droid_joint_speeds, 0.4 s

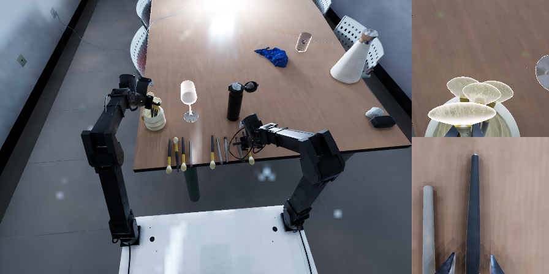R joints 19 96 53 -23 7 14, 351 -205 27, 41 2 -91, 6 -100 1, 26. L joints -3 122 110 -38 14 17, 555 239 144, 60 -28 -75, -41 -91 1, 7. Camera -179 22 881, 57 -3 -82, -8 -100 -2

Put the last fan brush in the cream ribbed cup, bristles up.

[-0.01, 0.06, -0.01, 0.06, 0.00, -0.01, 0.69, 0.01, -0.02, -0.19, 0.17, 0.00, 0.01, 1.00]
